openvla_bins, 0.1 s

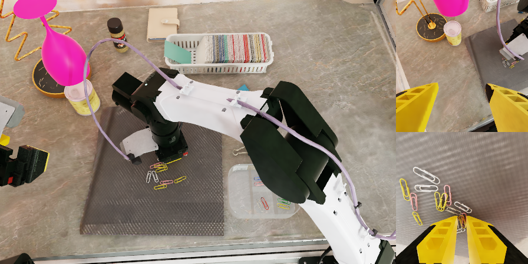R -66 44 749, 1 45 89, -37 -83 42, 14. L -322 30 591, 23 -11 97, 93 33 -18, 79. Camera 703, -1 -45 -89

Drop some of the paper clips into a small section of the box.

134 124 119 128 128 128 27 128 128 128 128 128 128 219
